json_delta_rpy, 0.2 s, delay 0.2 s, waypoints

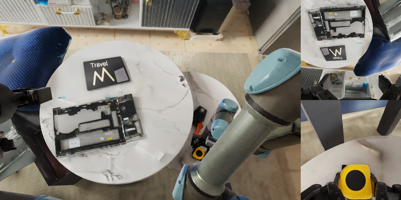R 223 -262 20, -48 32 -82, 56 83 0, 52. L 373 288 610, 50 0 -87, 1 100 1, 88. Camera 146 67 1070, 35 -13 -93, -17 -98 7

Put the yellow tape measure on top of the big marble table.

{"right": {"position": {"x": 0.8, "y": 0.1, "z": 63.2}, "rotation": {"roll": 0.1, "pitch": -0.2, "yaw": 0.2}, "grip": 0.13}}
